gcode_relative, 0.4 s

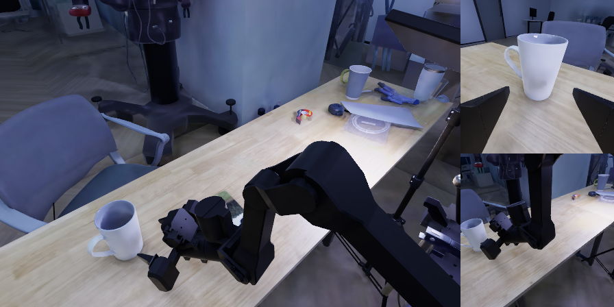R 530 114 79, 87 41 -28, 44 -90 4, 85. Camera 165 248 595, 54 -56 -62, -72 -70 0

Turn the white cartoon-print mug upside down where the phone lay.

G91 G1 X1.4 Y-1.0 Z-6.7 A1.4 B1.5 C0.2 S86.0
